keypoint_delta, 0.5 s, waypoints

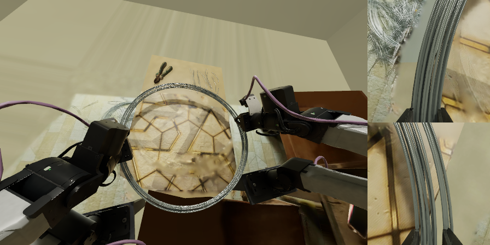R 287 428 256, -17 85 51, 95 0 32, 16. L -180 426 125, -16 83 54, 95 -2 31, 16. Camera 504, 9 88 47, 99 -11 0

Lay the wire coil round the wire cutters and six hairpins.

R510488690512496510482497499 L513484689492500496523500507
